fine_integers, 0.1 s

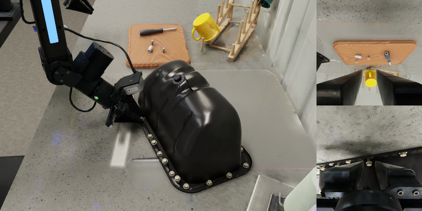R 427 -153 19, 75 -12 -65, 16 99 0, 22. L 276 245 148, 71 -2 -71, 3 100 0, 22. Camera 433 -729 545, 6 76 -64, 100 -7 0
42666,-15269,1860,1840,22751,-874,2234,27603,24476,14792,397,23579,-113,2193

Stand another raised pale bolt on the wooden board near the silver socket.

42695,-15256,1839,1831,22748,-884,504,27593,24484,14765,403,23580,-113,2271
